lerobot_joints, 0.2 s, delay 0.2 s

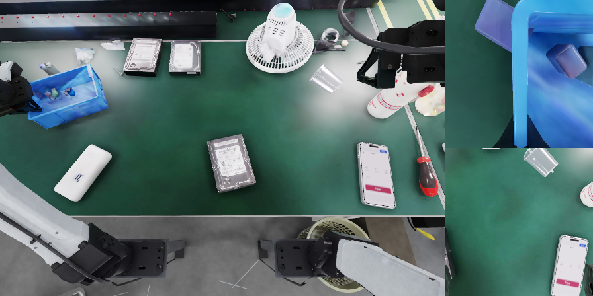R joints -12 77 98 -84 -6 -11, 275 -270 305, 46 1 -89, 1 -100 0, 98. L joints 40 130 110 -61 6 15, 379 520 53, 18 1 -98, 41 -91 7, 4. Camera 51 -7 555, 38 0 -93, 0 -100 -1
{"right_j1.pos": -12.2, "right_j2.pos": 77.0, "right_j3.pos": 97.5, "right_j4.pos": -83.8, "right_j5.pos": -6.2, "right_j6.pos": -11.3, "right_grip.pos": 100, "left_j1.pos": 39.6, "left_j2.pos": 130.4, "left_j3.pos": 110.1, "left_j4.pos": -61.4, "left_j5.pos": 6.0, "left_j6.pos": 14.8, "left_grip.pos": 4}

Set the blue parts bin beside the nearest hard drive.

{"right_j1.pos": -12.2, "right_j2.pos": 77.0, "right_j3.pos": 97.5, "right_j4.pos": -83.8, "right_j5.pos": -6.2, "right_j6.pos": -11.3, "right_grip.pos": 100, "left_j1.pos": 39.5, "left_j2.pos": 129.5, "left_j3.pos": 109.9, "left_j4.pos": -61.2, "left_j5.pos": 6.1, "left_j6.pos": 14.6, "left_grip.pos": 0}
